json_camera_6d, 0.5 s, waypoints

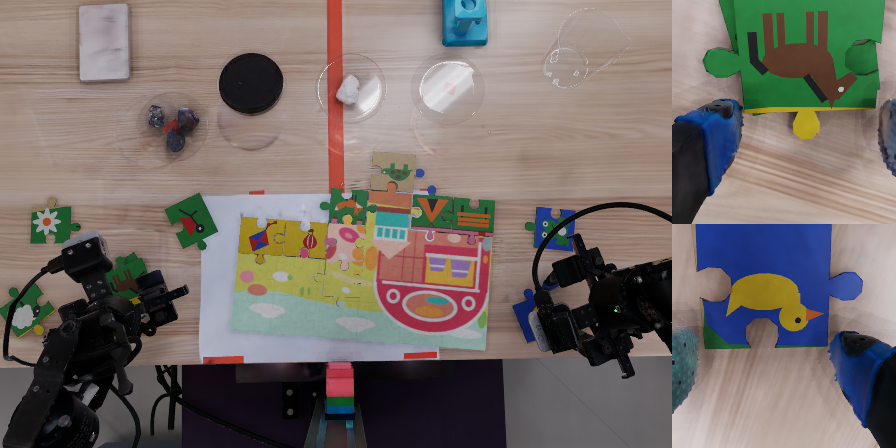R 272 108 829, -29 21 94, -33 -94 10, 52. L -251 92 830, -8 -13 99, 93 -36 3, 53. Camera 848, 0 -11 -99
{"right": {"position": [0.272, 0.108, 0.829], "rotation": [-0.898, 0.283, -0.337, -0.334, -0.937, 0.105], "gripper": 0.052}, "left": {"position": [-0.251, 0.092, 0.830], "rotation": [-0.352, -0.925, -0.147, 0.933, -0.360, 0.032], "gripper": 0.053}}

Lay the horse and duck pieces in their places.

{"right": {"position": [0.272, 0.108, 0.829], "rotation": [-0.898, 0.282, -0.337, -0.333, -0.937, 0.105], "gripper": 0.044}, "left": {"position": [-0.251, 0.092, 0.830], "rotation": [-0.352, -0.925, -0.147, 0.933, -0.360, 0.032], "gripper": 0.048}}
